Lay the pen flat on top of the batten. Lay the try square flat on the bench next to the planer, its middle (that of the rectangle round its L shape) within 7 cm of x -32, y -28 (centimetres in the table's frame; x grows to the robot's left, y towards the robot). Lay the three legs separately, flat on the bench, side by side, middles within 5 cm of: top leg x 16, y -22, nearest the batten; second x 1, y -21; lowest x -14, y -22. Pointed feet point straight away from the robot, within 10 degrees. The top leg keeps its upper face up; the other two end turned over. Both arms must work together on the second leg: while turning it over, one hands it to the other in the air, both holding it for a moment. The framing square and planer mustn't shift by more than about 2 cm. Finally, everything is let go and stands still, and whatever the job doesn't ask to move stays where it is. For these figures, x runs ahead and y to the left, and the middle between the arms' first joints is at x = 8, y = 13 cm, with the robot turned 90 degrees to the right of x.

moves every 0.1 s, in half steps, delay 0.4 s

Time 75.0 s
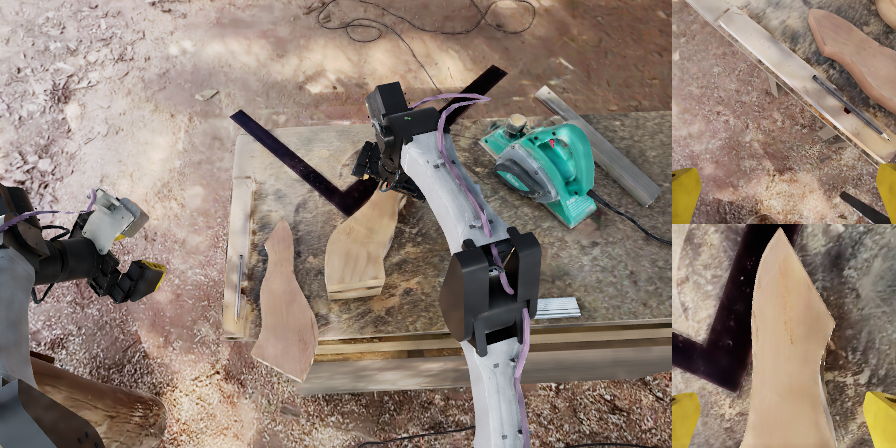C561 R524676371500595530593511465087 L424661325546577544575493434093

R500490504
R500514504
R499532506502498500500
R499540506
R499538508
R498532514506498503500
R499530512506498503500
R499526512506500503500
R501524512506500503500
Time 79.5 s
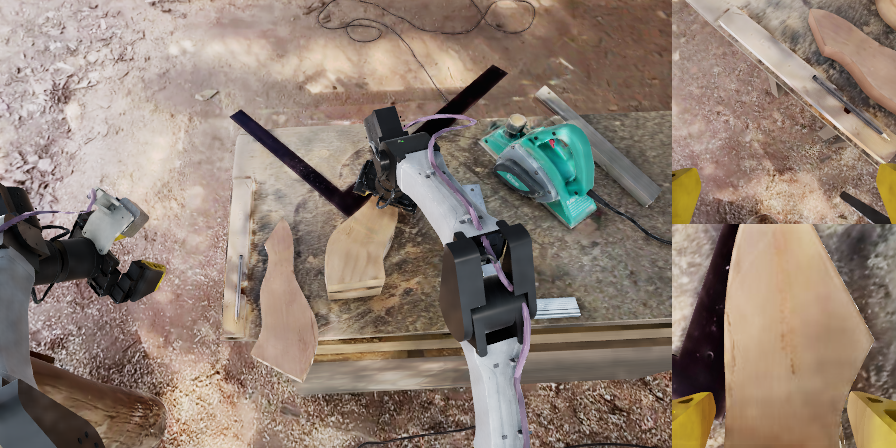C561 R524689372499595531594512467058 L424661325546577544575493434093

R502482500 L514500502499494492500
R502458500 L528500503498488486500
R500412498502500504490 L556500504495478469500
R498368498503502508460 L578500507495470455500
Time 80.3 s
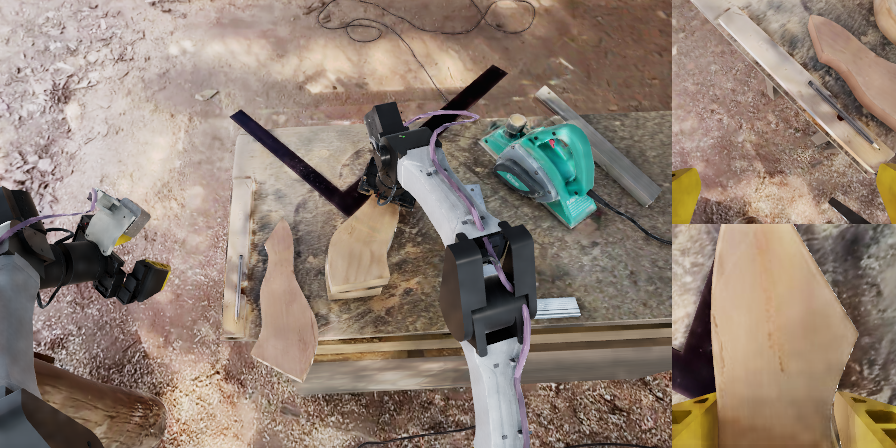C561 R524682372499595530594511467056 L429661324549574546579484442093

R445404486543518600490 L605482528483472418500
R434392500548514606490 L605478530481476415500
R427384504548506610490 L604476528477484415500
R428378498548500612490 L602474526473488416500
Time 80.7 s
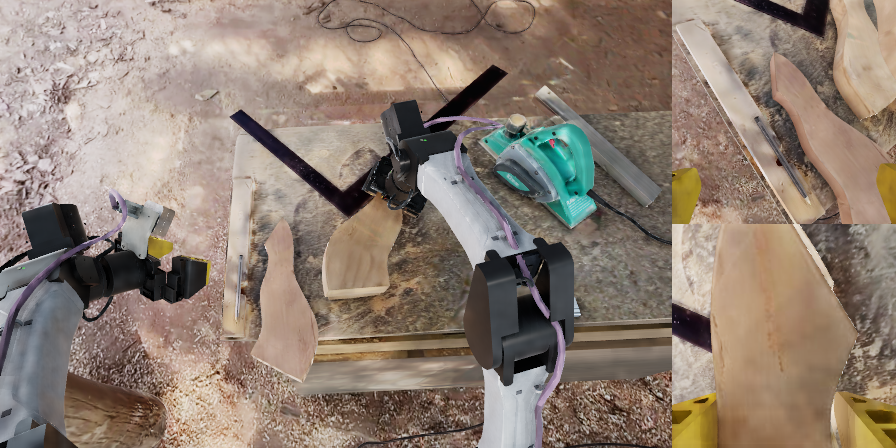C561 R524677360481593532586532460056 L446662325562560551578454458093

R426372492545490614490 L602470526471496418500
R425364483545482614490 L602472524469502420500
R424354475544470612490 L600478523462508423500
R427344466546460610490 L596482519460512429500
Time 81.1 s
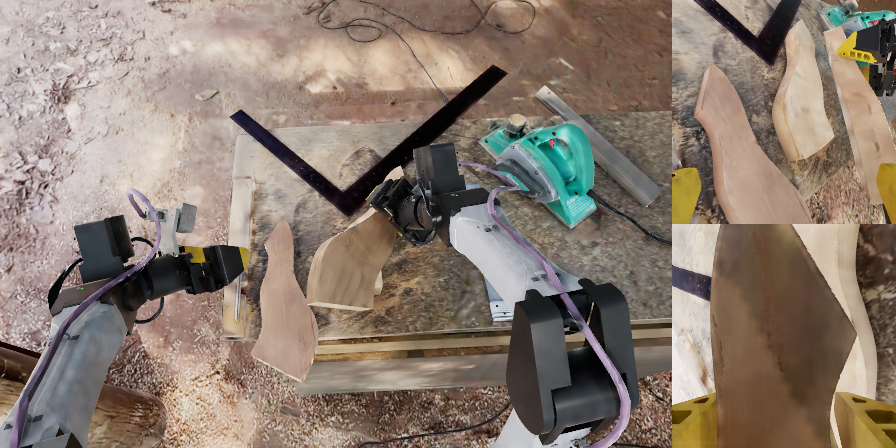C561 R520677353450574545561567458056 L463662327576539551557422475093

R432340458545452600490 L589478516461516437500
R439350449542444589490 L581476511464516444500
R452378446534448570490 L564478507473514455500
R464400446528452556490 L550482504480512464500
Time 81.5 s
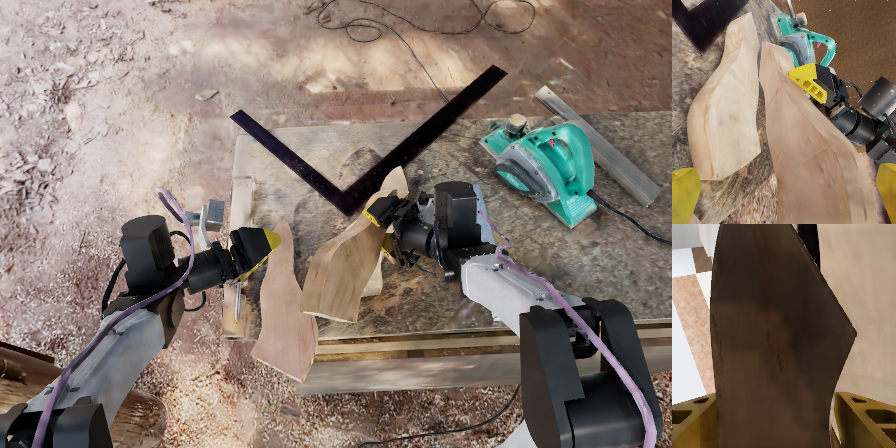C561 R514674347423540549525590465056 L479660329588518544523403494093

R477414457524466537490 L528486499491508477500
R487426470522478523490 L514490498498504486500
R496440481519486514490 L506494497501502492500
R499456488513492510490 L506502497
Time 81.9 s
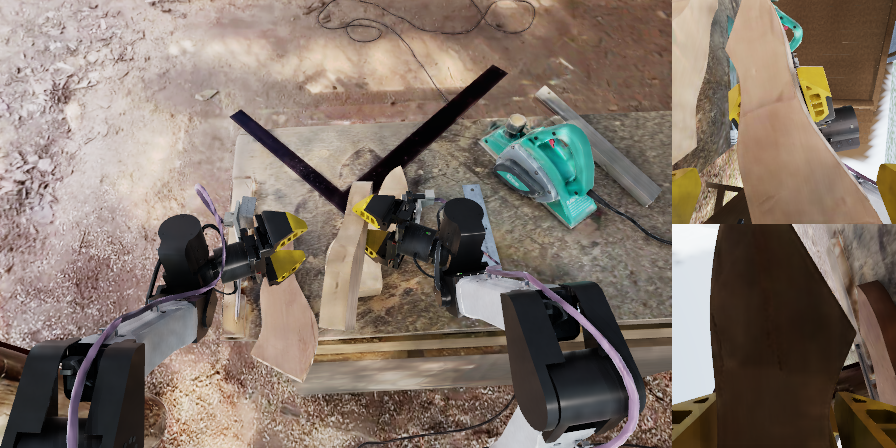C561 R507664342407505536496597477056 L489658331593503535499401511093

R501464494509496509490 L506510497
R500470496505498507490 L504514496
R502472498505498507490 L504514496
R502476500503498506490 L506516497
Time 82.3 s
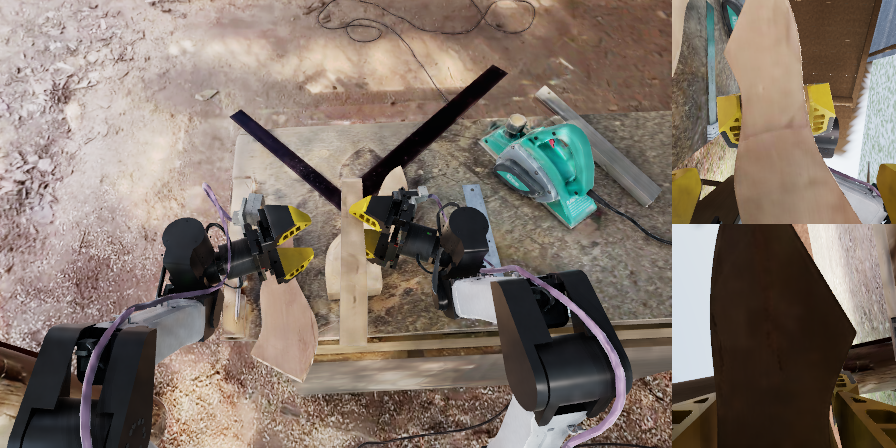C561 R506658339404496528491598483056 L491655332594498534494401513093

R502476500503500506490 L504516496
R502476500503500506490 L504516498
R502476502503500506490 L504516498
R502476500503500506490 L504516498
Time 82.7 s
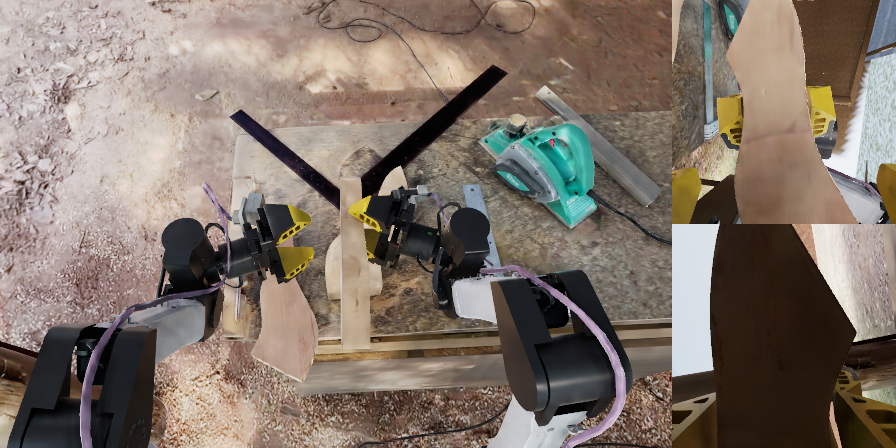C561 R505657339404495527491598484056 L491655332594498534493401512093

R502476500503500506490 L504516498
R502478502503500506490 L504516498
R502478502503500506490 L504516496
R502478502504500504490 L504510496
R502478502 L504504498
R502480502
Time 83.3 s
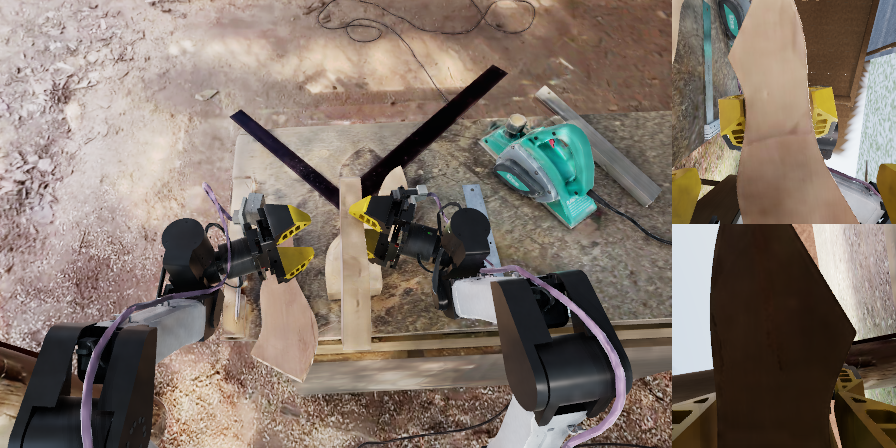C561 R505657339404495527490598484056 L491656332594498534493401512093

R502480502
R502480502
R502480502
R502480502
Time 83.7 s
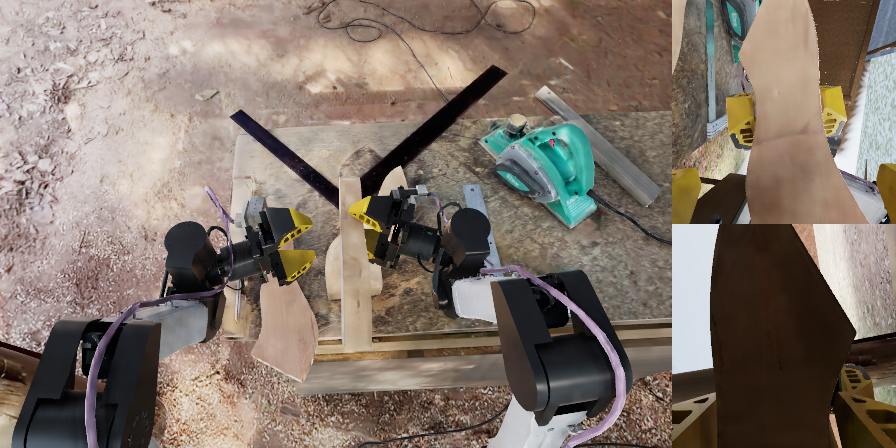C561 R505657338404495526490598484056 L491657331594498533493401512093

R502480502
R502480502
R502482502
R500486502
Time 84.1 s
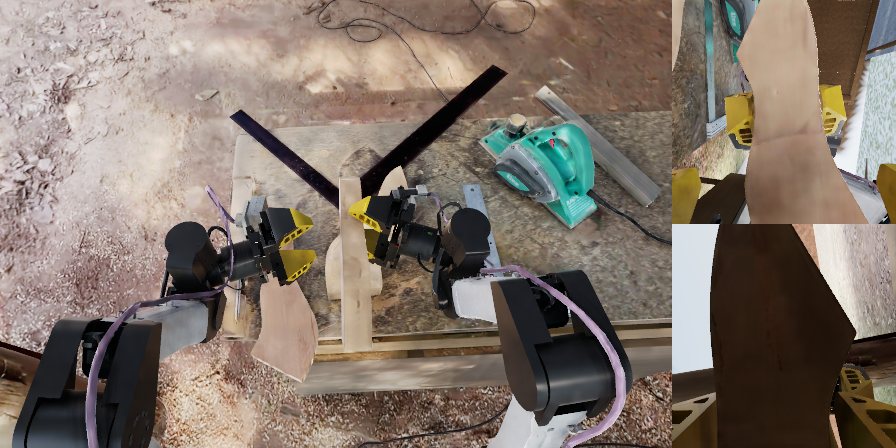C561 R505657338404494526490598484056 L491657331594498533493401512093

R500488502
R500488502
R500488502
R500488502 L524492501496500500500
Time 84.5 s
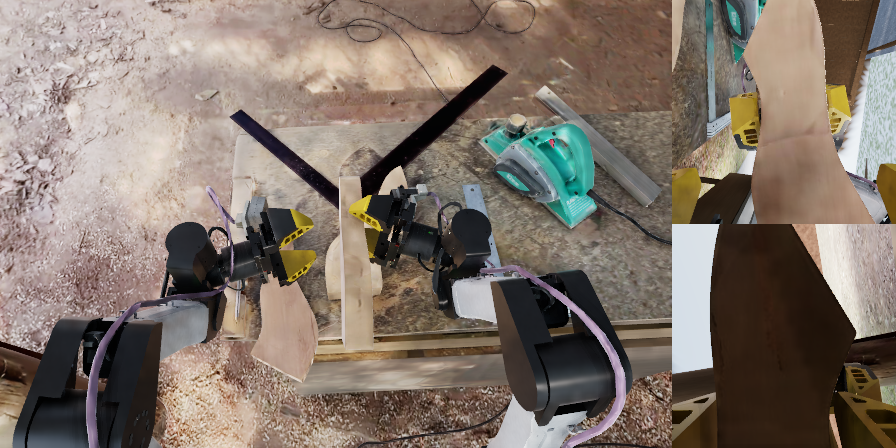C561 R505656338404493526489598484056 L491657331594498533493401512093

R500490502 L544488499494502499500
R500490502 L554484500494502499500
R500490502 L548482505
R500490502 L535480514
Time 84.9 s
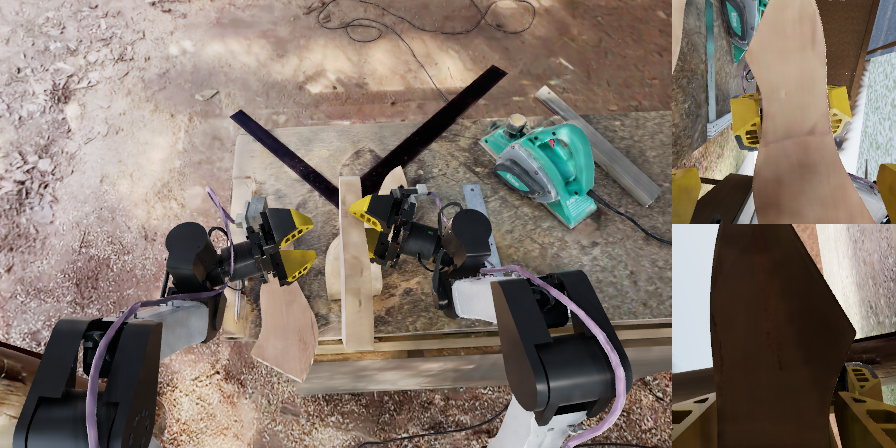C561 R505656338404493526489598484056 L492657331594498534493401513093

R500490502 L526478515
R500490502 L520482514
R502490502 L519484512
R502490502 L517484512
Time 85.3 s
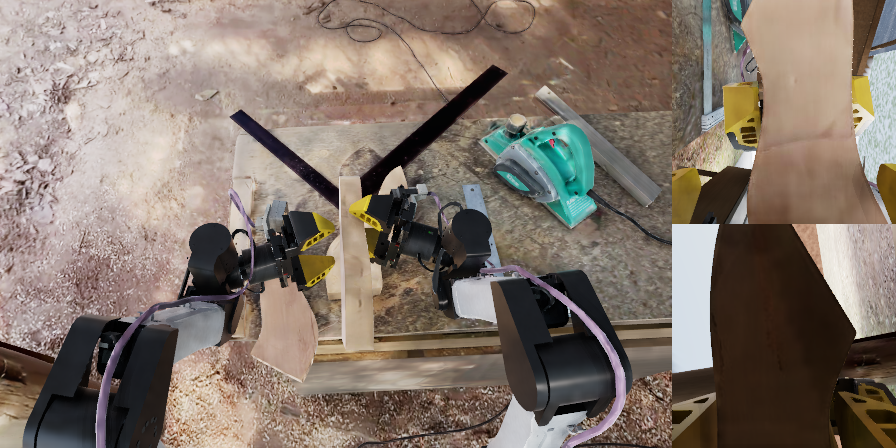C561 R505656338404493526489598484056 L501657329595499531494402516093

R500492502 L517486512
R500492502 L517486512
R500490502 L515488514
R500492502 L509490513500498500460
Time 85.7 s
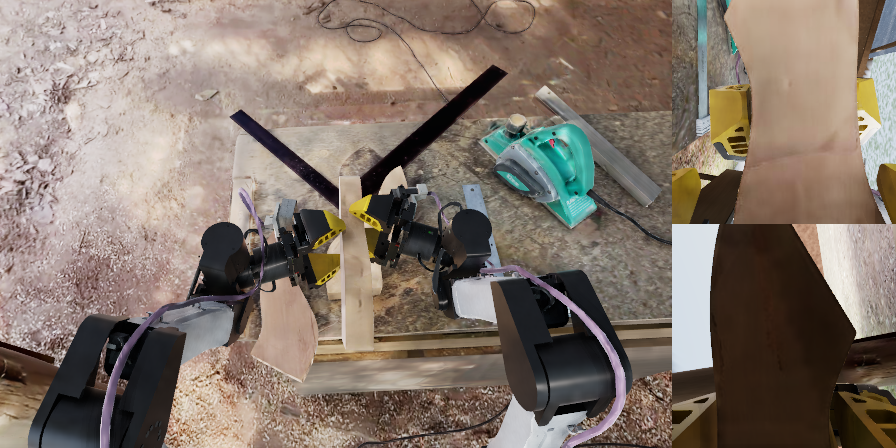C561 R505656338404493526489598484056 L504657330595499532494401516093

R500492502 L505492513498498500460
R500488502 L501502508496500502460
R500490502 L501504506494500501460
R500488502 L501504506494500501460
